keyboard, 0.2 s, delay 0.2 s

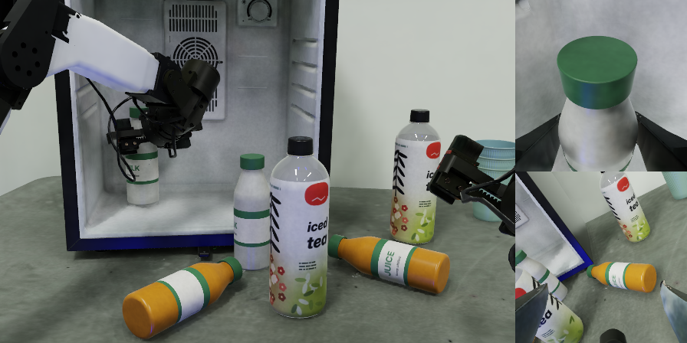R 229 169 541, -11 22 97, 86 51 -2, 88. L -208 192 951, -54 42 73, 81 1 59, 56. Camera 346, 0 25 97, 100 0 0

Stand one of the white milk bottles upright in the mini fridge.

L> z22
